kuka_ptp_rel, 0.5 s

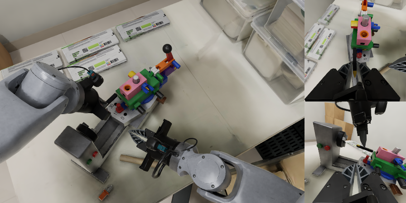R joints -114 -57 63 -126 2 19 -6, 367 -45 126, 84 44 -32, 53 -80 28, 1. L joints -7 -61 26 -87 -81 39 -17, 475 -6 145, 17 -43 -89, -93 -37 0, 10. Camera 117 23 809, 41 -21 -89, -47 -89 0

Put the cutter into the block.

R: GRIP(2.4)
L: PTP_REL {A1 -2.06, A2 -0.95, A3 2.43, A4 -0.52, A5 1.14, A6 -2.44, A7 -3.40}
L: GRIP(0.0)
